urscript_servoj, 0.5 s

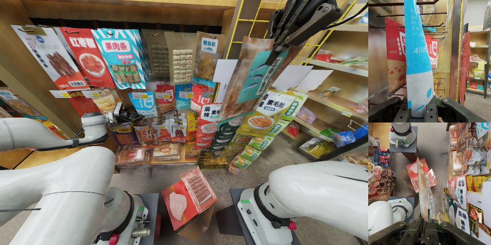R joints 4 -46 9 -110 17 67 -76, 214 -152 1162, -1 17 -99, 100 4 0, 4. L joints -86 -70 115 -126 -25 119 126, 503 281 756, 16 -99 4, -99 -16 3, 13. Camera -61 72 1217, 72 -6 -70, -5 -100 3
servoj([0.0642, -0.7941, 0.1525, -1.9260, 0.2909, 1.1706, -1.3201]) # right
rq_move(243) # right
servoj([-1.4949, -1.2258, 1.9997, -2.1999, -0.4387, 2.0819, 2.2007]) # left
rq_move(216) # left

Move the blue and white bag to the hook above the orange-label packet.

rq_move(255) # right
servoj([-1.4538, -1.2730, 1.9482, -2.2876, -0.5451, 2.3315, 2.2922]) # left
rq_move(255) # left
